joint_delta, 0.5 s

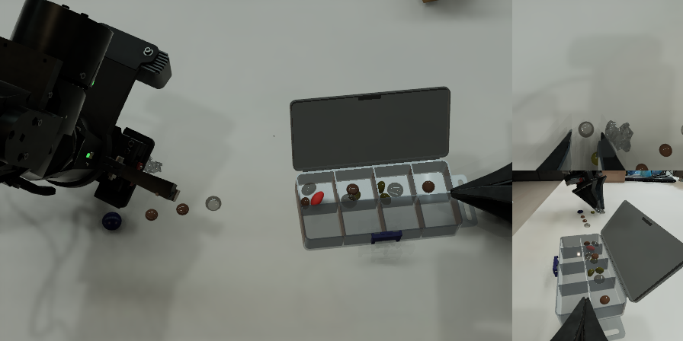R joints -8 126 67 -41 -77 -102, 354 -184 29, 9 97 -22, 100 -9 0, 0. L joints -26 109 66 -19 1 3, 395 113 17, 39 -22 -89, -48 -88 1, 23. Camera 5 0 695, 49 -1 -87, -1 -100 0

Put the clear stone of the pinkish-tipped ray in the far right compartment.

R500500493510537508500 L500513498522499500483
